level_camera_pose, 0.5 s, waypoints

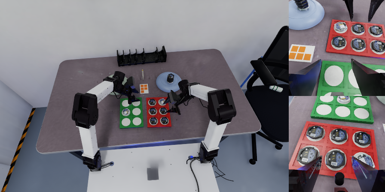R 126 868 487, -69 71 -10, -15 -1 99, 60. L -54 827 548, 69 71 10, 15 -1 -99, 60. Camera 919, -1 83 55, 100 1 0
R531717372431571490485499599060 L486707387569571510515499401060

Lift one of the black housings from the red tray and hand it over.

R532724371431571487481500598061 L486707387569571510516499401061
